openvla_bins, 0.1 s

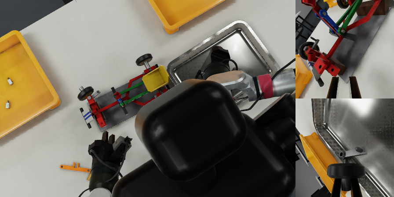R 221 -145 1243, 7 -57 82, -36 75 55, 14. L -128 127 1197, 1 -74 67, 76 44 47, 15. Camera 1285, 0 -18 -98

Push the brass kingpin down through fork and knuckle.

128 128 128 128 128 128 0 128 126 122 128 128 128 81
